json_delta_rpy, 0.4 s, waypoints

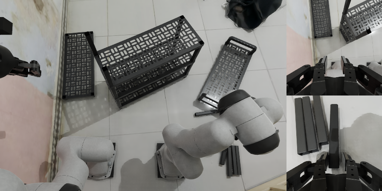R 85 -579 29, -54 18 -82, 31 95 1, 30. L 180 279 747, 28 0 -96, 1 -100 0, 30. Camera -50 -39 1190, 35 0 -94, 1 -100 1

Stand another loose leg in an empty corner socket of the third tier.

{"right": {"position": {"x": 2.6, "y": -2.4, "z": 3.1}, "rotation": {"roll": -0.1, "pitch": 0.2, "yaw": 0.3}, "grip": 0.00}, "left": {"position": {"x": -0.1, "y": 0.0, "z": -0.1}}}
